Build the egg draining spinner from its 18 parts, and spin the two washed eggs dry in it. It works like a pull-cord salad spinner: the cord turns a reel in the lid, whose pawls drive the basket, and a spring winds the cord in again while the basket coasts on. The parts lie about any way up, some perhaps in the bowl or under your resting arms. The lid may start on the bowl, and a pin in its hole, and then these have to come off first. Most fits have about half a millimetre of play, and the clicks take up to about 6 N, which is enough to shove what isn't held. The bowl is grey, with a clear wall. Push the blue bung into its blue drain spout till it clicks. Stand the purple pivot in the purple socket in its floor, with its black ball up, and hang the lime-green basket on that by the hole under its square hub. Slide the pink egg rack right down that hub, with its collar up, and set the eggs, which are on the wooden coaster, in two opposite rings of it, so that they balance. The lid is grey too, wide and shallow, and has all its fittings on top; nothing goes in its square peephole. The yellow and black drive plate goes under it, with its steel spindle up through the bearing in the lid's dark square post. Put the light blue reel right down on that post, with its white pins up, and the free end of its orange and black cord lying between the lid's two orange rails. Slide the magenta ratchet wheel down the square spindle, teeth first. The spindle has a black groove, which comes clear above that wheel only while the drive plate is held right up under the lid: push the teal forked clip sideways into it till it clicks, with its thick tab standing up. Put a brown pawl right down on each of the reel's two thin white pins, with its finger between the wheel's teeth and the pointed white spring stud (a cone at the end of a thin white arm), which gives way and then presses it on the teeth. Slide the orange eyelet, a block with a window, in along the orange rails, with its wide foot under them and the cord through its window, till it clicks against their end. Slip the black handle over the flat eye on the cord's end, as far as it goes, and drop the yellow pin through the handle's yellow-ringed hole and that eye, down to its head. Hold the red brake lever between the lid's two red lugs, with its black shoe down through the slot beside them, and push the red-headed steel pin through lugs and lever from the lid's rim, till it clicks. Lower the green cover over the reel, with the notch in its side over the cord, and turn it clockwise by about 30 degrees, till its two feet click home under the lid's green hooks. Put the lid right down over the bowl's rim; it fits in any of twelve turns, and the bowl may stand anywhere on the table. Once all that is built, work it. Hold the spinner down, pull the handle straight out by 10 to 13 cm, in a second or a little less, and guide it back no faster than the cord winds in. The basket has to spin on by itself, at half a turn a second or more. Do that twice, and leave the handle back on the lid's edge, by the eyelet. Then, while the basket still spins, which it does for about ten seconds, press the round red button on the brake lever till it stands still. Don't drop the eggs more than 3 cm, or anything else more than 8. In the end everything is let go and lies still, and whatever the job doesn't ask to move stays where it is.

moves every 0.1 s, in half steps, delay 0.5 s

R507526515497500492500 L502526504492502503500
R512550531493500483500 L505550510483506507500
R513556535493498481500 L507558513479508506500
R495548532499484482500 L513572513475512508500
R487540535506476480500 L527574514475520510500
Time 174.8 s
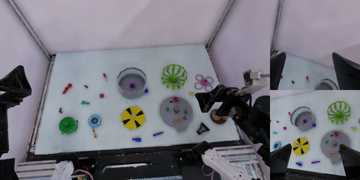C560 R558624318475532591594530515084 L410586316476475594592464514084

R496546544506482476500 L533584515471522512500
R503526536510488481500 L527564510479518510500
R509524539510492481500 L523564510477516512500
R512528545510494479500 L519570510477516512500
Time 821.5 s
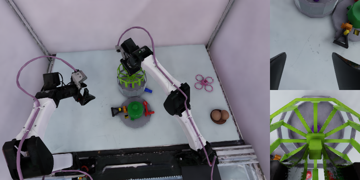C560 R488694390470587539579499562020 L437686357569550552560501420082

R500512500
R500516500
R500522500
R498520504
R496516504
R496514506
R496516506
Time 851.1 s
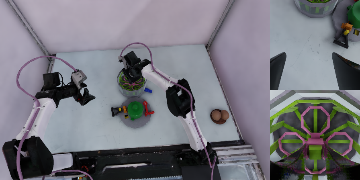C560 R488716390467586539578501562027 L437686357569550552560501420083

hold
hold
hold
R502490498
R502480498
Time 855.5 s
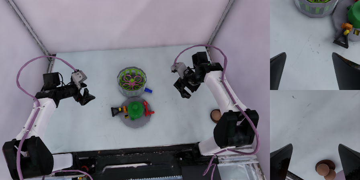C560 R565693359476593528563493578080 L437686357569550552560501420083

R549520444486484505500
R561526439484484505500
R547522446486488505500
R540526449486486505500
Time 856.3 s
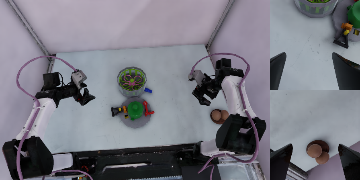C560 R587695350479595523557492582080 L437686357569550552560501420083

R529536460487488507500
R529542458487488507500
R531540462487492507500
R523540470487492507500
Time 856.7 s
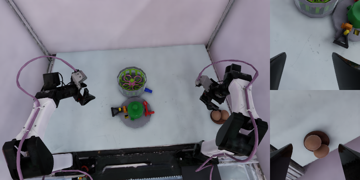C560 R596699344481596520554493584080 L437686357569550552560501420083

R516538473487492507500
R514534477487494507500
R510532475487496507500
R508530477487496509500
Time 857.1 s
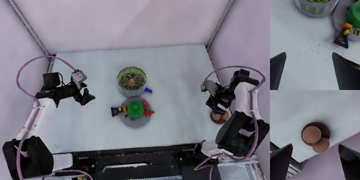C560 R603701340481596519551493586080 L437686357569550552560501420083

R506530476487496509500
R506530476487498509500
R504530476487498509500
R498528478487498509500
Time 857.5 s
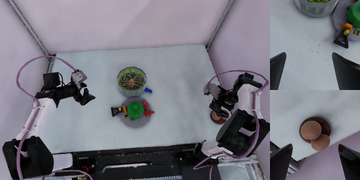C560 R607704338482597518548493587080 L437686357569550552560501420083

R494524479487500509500
R491522481487500511500
R489522481487500511500
R489522481487500511500
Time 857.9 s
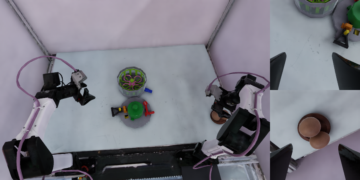C560 R610705338482597518547492588080 L437686357569550552560501420083

R489520481487502511500
R489518481489502511500
R489510483491502509500
R489504487494500505500
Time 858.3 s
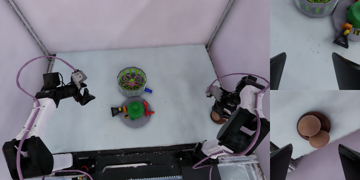C560 R611706337482597518546492588080 L437686357569550552560501420083

R489500493
R492500495
R496500500
hold
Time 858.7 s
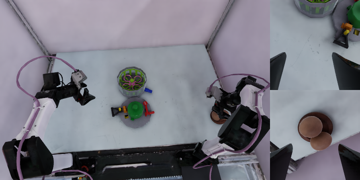C560 R611708336480597515547496588080 L437686357569550552560501420083

hold
hold
hold
hold
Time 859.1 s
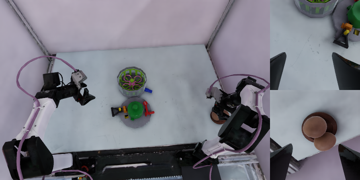C560 R610708335479597513547499588080 L437686357569550552560501420083

hold
R496512506
R491524509504500500500
R487536509
R487542513
R492530519
R496526522506500496500
R496522522506502496500
R495524518506502498500
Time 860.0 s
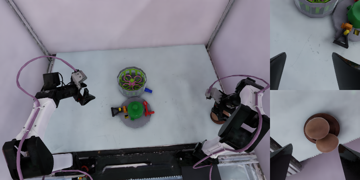C560 R609710334478597511547501588080 L437686357569550552560501420083

R495520516
R497518516
R497516516
R495520516
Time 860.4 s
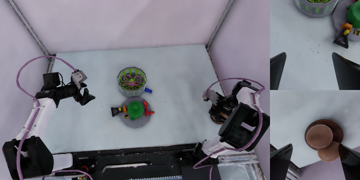C560 R608715334477597511546501589080 L437686357569550552560501420083

R495522514
R495516514
R497510514
R499504514
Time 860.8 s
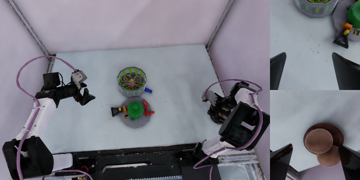C560 R608718334477597512547501588080 L437686357569550552560501420083

R497502512
R497502512
R495502510
R497502510
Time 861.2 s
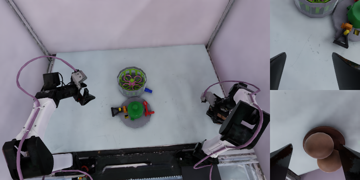C560 R607720335477597511547501588080 L437686357569550552560501420083

R498502506
hold
hold
hold
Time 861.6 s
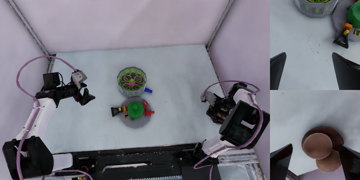C560 R607720335477597512547500588080 L437686357569550552560501420083

R500500498498498498494
R500500498498498498494
R500500496498498498488
R502500496498498498488
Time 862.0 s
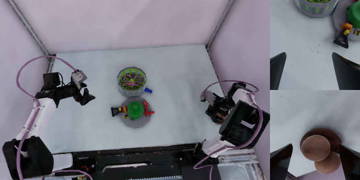C560 R607721336478597513547499588080 L437686357569550552560501420083

R502500496498500498488
R502498496498500498488
R502498496498500498488
R502498496498500498488
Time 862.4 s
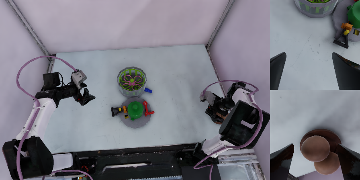C560 R607721337478597513547499588074 L437686357569550552560501420083

R502498498498500498488
R502500498498500500490
R502498498498500500494
R502498498500500500494
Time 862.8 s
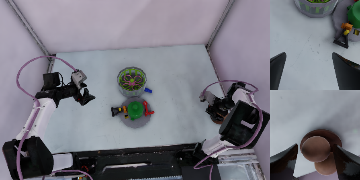C560 R606721336478597513547499588057 L437686357569550552560501420083

R502498498500500500494
R502488500500500500504
R502478500
R502458500
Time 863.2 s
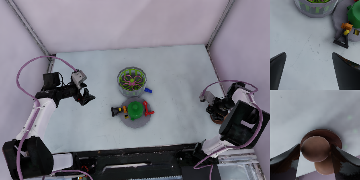C560 R606721336478597513547499589051 L437686357569550552560501420083

R504438504
R505420508
R504412506506500496500
R483412511506496496500
R465414515506494496500
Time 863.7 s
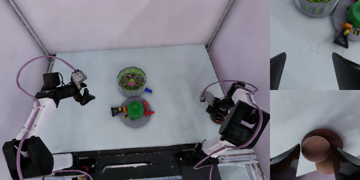C560 R606721336478597512547500589051 L437686357569550552560501420083

R431414533510488497500
R408410547512486495500
R404420548514486495500
R412428545514490495500
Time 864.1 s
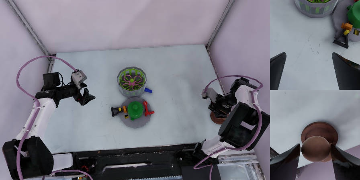C560 R607712337478597512546499589051 L437686357569550552560501420083

R425440540512496495500
R454456528510500497500
R451460534512500495500
R445464538514496495500
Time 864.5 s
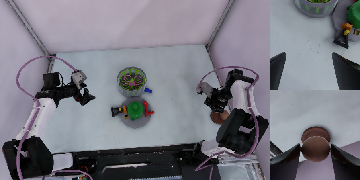C560 R597702342480597513537496593051 L437686357569550552560501420083

R428462548517492493500
R444464544516494495500
R448472550518496495500
R445480556518496495500
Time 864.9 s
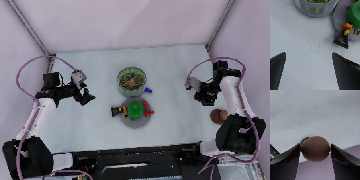C560 R585696347481597514531492595051 L437686357569550552560501420083

R428482566520492496500
R443484562518494497500
R443484566520496498500
R441482565522496498500
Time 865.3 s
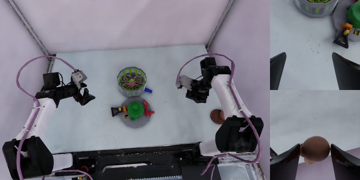C560 R575693350483597515524490597051 L437686357569550552560501420083

R422482572522492498500
R437482563520494500500
R439482565520494500500
R436480567522494500500
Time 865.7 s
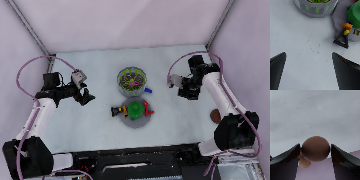C560 R566693354485597516518486597051 L437686357569550552560501420083

R418480574524490498500
R406480577524488500500
R406482577524488500500
R409480577524488500500
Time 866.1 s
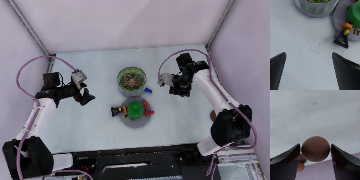C560 R556693359486597519511483598051 L437686357569550552560501420083

R411478577524488498500
R408478575524488498500
R408480575524488500500
R408484571522488500500
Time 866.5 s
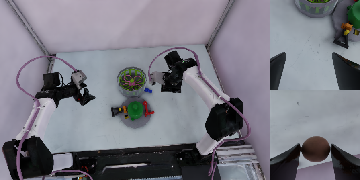C560 R545693366487597522503478598051 L437686357569550552560501420083

R408484571522488500500
R408486571522488500500
R408490567522486498500
R411494563520486498500
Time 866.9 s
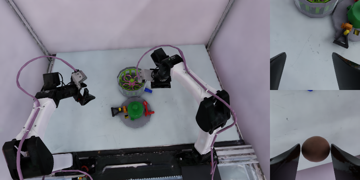C560 R532693373488596526494473596051 L437686357569550552560501420083

R417496559520486496500
R440492545516488497500
R451492540514490497500
R457490535512490497500
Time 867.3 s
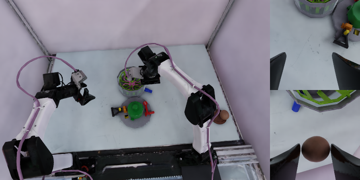C560 R519694381488594531487467594051 L437686357569550552560501420083

R455486538514490499500
R455492534514490499500
R464494525510490497500
R470490524510492499500
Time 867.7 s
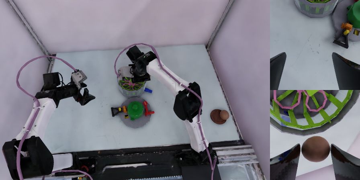C560 R507696388488593535480463591051 L437686357569550552560501420083

R476490522510494499500
R480494520510496501500
R482498519510496501500
R480500520510496501500
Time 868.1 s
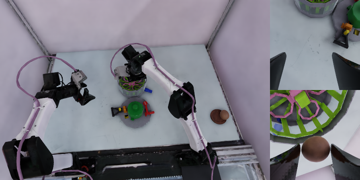C560 R501697391488592537477461589051 L437686357569550552560501420083

R478498520510496503500
R480496520510496503500
R480490522512496503500
R480482522514496505500
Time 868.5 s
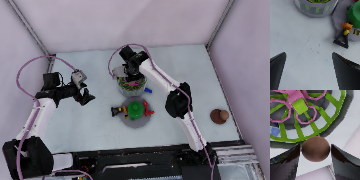C560 R499699392488592538475461588051 L437686357569550552560501420083

R480480522514496505500
R480480522514496505500
R482480523513496507500
R482482521511498507500
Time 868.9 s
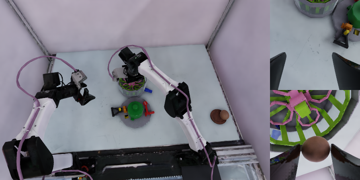C560 R499701392490593537473462589051 L437686357569550552560501420083

R487484517510498505500
R493488509506500502500
R496494506
hold
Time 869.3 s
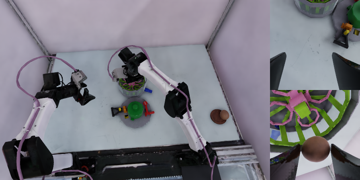C560 R499701393490592537473461588051 L437686357569550552560501420083

R502504498
R502506496
R504506496
R504506496
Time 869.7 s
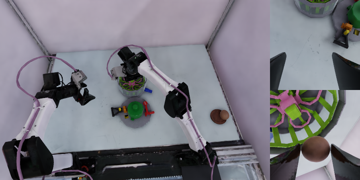C560 R497699395487590542473456586051 L437686357569550552560501420083

R502506496
R502504496
R502502496
R502500496
R502500496
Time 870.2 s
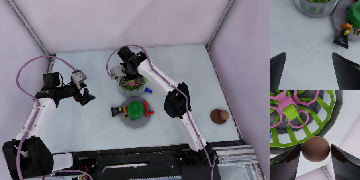C560 R496698396487590543473455585051 L437686357569550552560501420083

R502500496
hold
hold
hold
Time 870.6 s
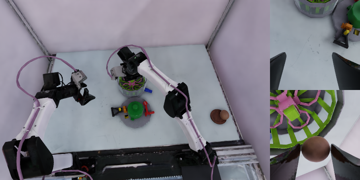C560 R496699396487590542473456586051 L437686357569550552560501420083

R500504498
R500510498
R500514498
R500518498
R500520498
R498514502
R496510504
R494500505505500506500
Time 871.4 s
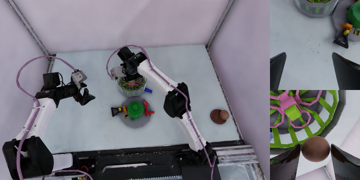C560 R497699395488590541472457586051 L437686357569550552560501420083

R493494507507500507500
R494498505505500506500
R496498506505500506500
R494496505505500506500
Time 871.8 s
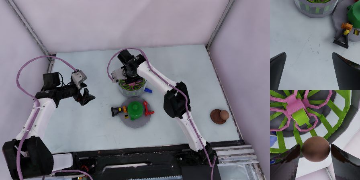C560 R497705394490592539471460587051 L437686357569550552560501420083

R496498506505500506500
R496498506505500506500
R496500504505500506500
R496500504505500506500
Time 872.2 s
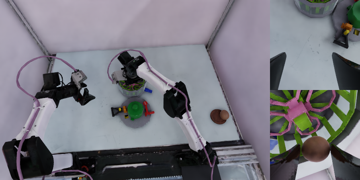C560 R497707394490592539471460587051 L437686357569550552560501420083

R496498506507500507500
R494494505507500507500
R493492507507500507500
R493490507507500507500
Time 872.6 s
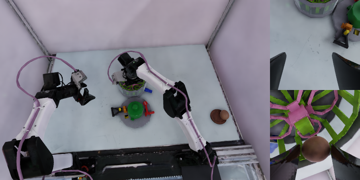C560 R497710394490592539471460587051 L437686357569550552560501420083

R493492507507500507500
R496498504505500506500
R496500504505500506500
R496500504505500506500
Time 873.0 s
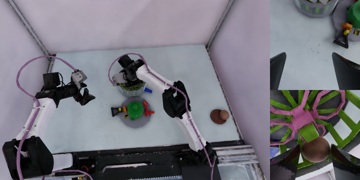C560 R497713394491592538471461587051 L437686357569550552560501420083

R496500504505500506500
R496496502505500506500
R500494500
R502492496
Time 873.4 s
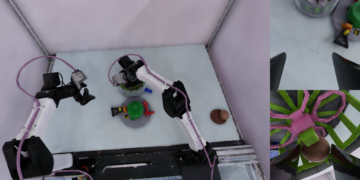C560 R497715394490592539471460587051 L437686357569550552560501420083

R506490495
R508490495
R508490495
R508490495
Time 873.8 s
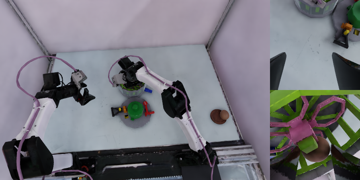C560 R496716395489591541472458586051 L437686357569550552560501420083

R506490496
R504490500
R504490502
R502490502
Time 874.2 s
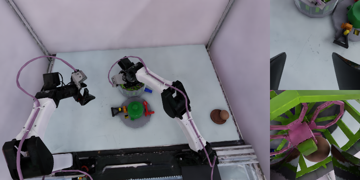C560 R496716395488590542472457586051 L437686357569550552560501420083

R500490502
R498490502
R498492502
R498494502
